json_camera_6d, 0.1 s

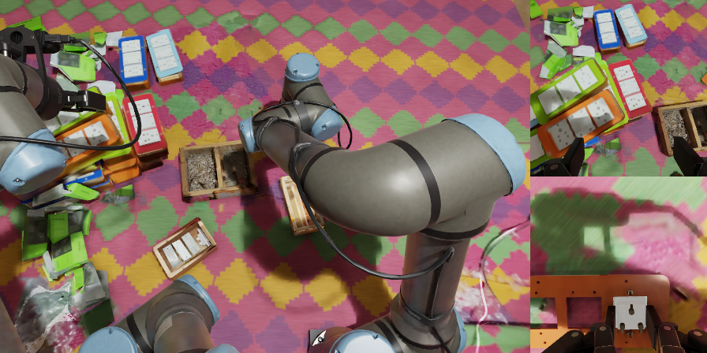R 71 -113 1104, -2 42 91, 71 65 -29, 34. L -361 -132 713, 0 -4 100, 100 -2 0, 87. Camera 974, 2 -42 -91
{"right": {"position": [0.071, -0.113, 1.104], "rotation": [0.708, -0.635, 0.310, 0.706, 0.649, -0.285], "gripper": 0.034}, "left": {"position": [-0.361, -0.132, 0.713], "rotation": [-0.023, -0.999, -0.043, 1.000, -0.023, 0.004], "gripper": 0.087}}

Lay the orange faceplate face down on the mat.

{"right": {"position": [0.071, -0.112, 1.105], "rotation": [0.709, -0.634, 0.309, 0.705, 0.648, -0.287], "gripper": 0.016}, "left": {"position": [-0.361, -0.132, 0.712], "rotation": [-0.024, -0.999, -0.044, 1.000, -0.024, 0.003], "gripper": 0.087}}
